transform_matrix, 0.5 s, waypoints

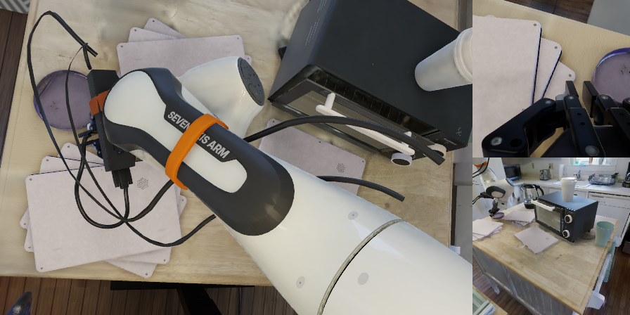R 540 294 58, -14 68 -72, 98 20 0, 14. Camera 454 202 735, 7 -26 -96, -3 -97 26
matrix: -0.145 0.980 -0.138 0.540 0.705 0.200 0.681 0.294 0.694 0.002 -0.720 0.058; gripper: 0.014

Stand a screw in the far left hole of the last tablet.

matrix: -0.144 0.980 -0.137 0.539 0.703 0.199 0.682 0.295 0.696 0.002 -0.718 0.070
